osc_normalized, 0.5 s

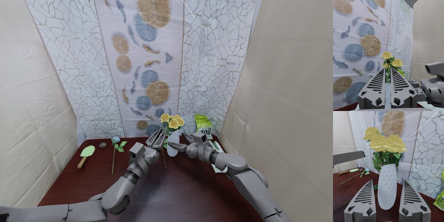R 429 -30 139, 74 63 -25, 65 -76 1, 104. L 384 51 230, 86 -47 20, -49 -87 9, 16. Base. Camera -118 26 648, 87 1 -50, 0 -100 -1

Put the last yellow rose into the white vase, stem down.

[-0.208, -0.168, 0.113, -0.003, 0.003, 0.001, -0.76, -0.109, 0.144, 0.082, -0.004, -0.004, 0.007, 0.71, 0.000, 0.000, 0.000]
